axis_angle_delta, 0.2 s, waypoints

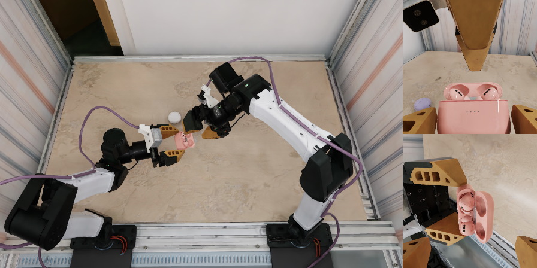R 251 12 230, -15 67 -72, 16 -70 -69, 69. L 241 67 195, 27 -96 -4, -96 -27 -3, 60. Camera -167 -7 962, 49 0 -87, -1 -100 -1

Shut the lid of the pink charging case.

right position: 0.3 0.7 -1.0; rotation: 0.66 0.54 0.52 3.4; gripper: 7.0
left position: 0.1 0.1 -0.4; rotation: 0.29 0.91 0.29 1.7; gripper: 1.9
